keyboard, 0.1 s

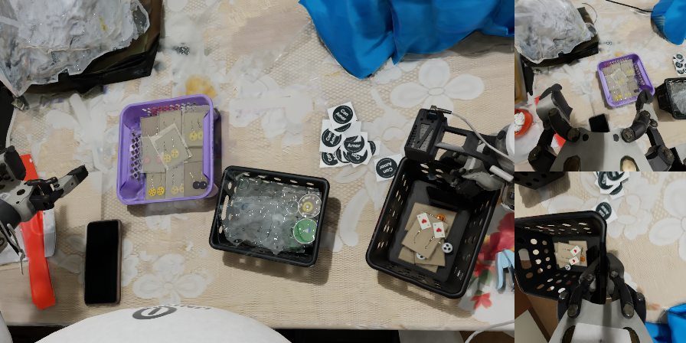R 53 820 172, -53 85 3, 37 20 90, 3. L -551 662 202, 21 57 79, 97 -2 -24, 120. Camera 877, -29 93 23, 95 30 0

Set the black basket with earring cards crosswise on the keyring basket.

R> d1 r8 x3
